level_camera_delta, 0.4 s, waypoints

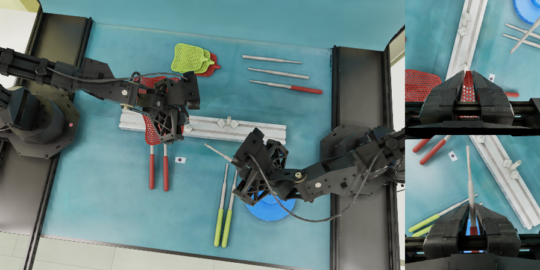R 106 737 142, -45 82 34, 59 -2 81, 8. L -32 739 265, 52 85 6, 15 -2 -99, 9. Camera 897, 1 96 29, 100 -1 0

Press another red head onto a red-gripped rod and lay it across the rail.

R511495524500486501492 L512491469502498500491
